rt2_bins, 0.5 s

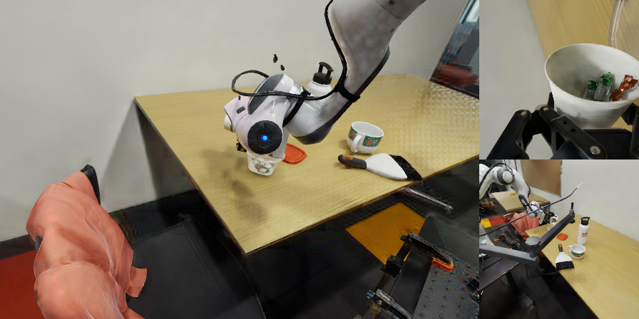R 732 -144 132, 64 -66 -39, -17 37 -91, 76. Camera 254 521 541, 48 -68 -55, -75 -64 14

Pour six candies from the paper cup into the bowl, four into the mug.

0 125 115 134 118 155 122 35
